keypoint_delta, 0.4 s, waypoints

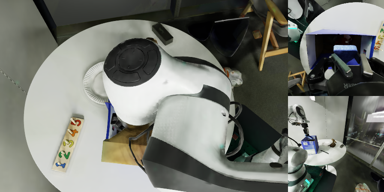R 0 538 162, 4 100 5, -99 3 12, 58. Camera 805, 1 89 45, 100 -1 0

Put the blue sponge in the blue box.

R510600500460501504540499496
